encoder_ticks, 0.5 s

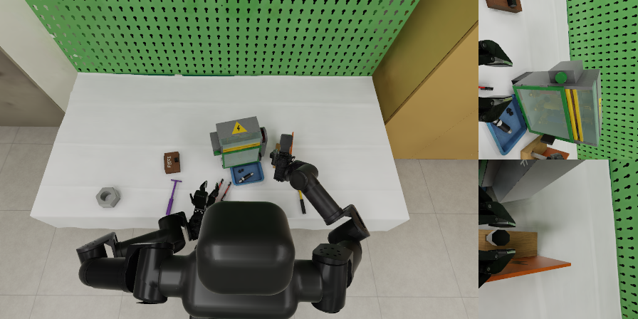R joints -29 -33 41 -98 -83 36 -63, 563 -178 130, 69 -10 -71, -14 -99 0, 28. L joints -2 60 -58 -135 46 3 56, 371 133 172, 92 -17 -34, -18 -98 0, 39. Camera -21 12 1269, 43 0 -90, 3 -100 1
1719,1674,2518,933,1104,2453,1335,28,2029,2734,1390,512,2573,2081,2691,39

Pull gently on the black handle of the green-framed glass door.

1740,1653,2505,860,1071,2460,1282,28,2029,2734,1390,512,2573,2081,2691,40
